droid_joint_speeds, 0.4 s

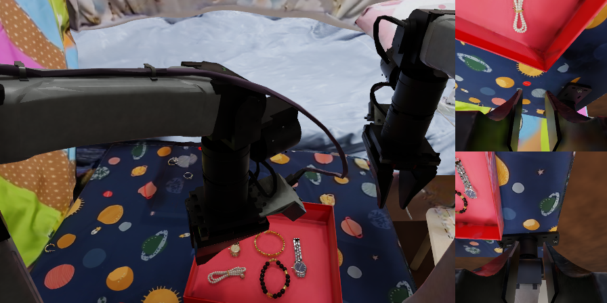R joints -8 87 80 -83 0 -2, 218 -264 161, -1 0 -100, -11 -99 0, 28. L joints -55 93 78 -75 0 20, 156 31 127, 0 0 -100, -97 -25 0, 27. Camera -160 2 549, 79 -2 -61, -2 -100 0

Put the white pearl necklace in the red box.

done
